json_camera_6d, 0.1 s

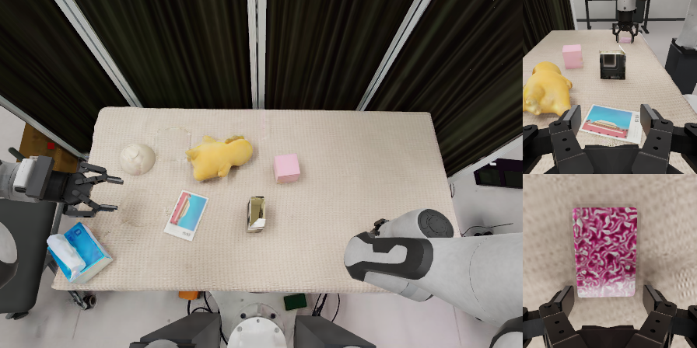R 328 221 839, -2 37 93, -28 89 -36, 71. L -377 52 719, 92 17 35, -4 93 -36, 60. Camera 871, 1 -36 -93
{"right": {"position": [0.328, 0.221, 0.839], "rotation": [0.959, 0.270, -0.091, -0.284, 0.887, -0.363], "gripper": 0.071}, "left": {"position": [-0.377, 0.052, 0.719], "rotation": [0.388, -0.322, -0.864, -0.037, 0.931, -0.364], "gripper": 0.060}}

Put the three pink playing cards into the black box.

{"right": {"position": [0.329, 0.220, 0.839], "rotation": [0.959, 0.270, -0.091, -0.284, 0.890, -0.356], "gripper": 0.067}, "left": {"position": [-0.377, 0.052, 0.719], "rotation": [0.387, -0.323, -0.863, -0.035, 0.931, -0.364], "gripper": 0.056}}
